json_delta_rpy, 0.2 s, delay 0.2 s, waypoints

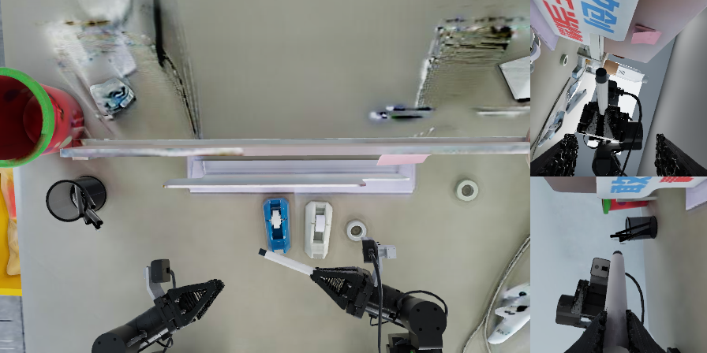R 304 -52 204, 34 93 -14, -10 -11 -99, 14. L 285 138 217, 53 -85 -8, 29 9 95, 50. Camera 563 6 946, -11 5 -99, -1 -100 -5

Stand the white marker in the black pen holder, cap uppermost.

{"right": {"position": {"x": -9.4, "y": 4.2, "z": 12.1}, "rotation": {"roll": 8.5, "pitch": 8.1, "yaw": 9.7}, "grip": 0.00}, "left": {"position": {"x": -0.6, "y": -21.1, "z": -0.9}, "rotation": {"roll": -0.2, "pitch": 0.9, "yaw": -4.7}}}
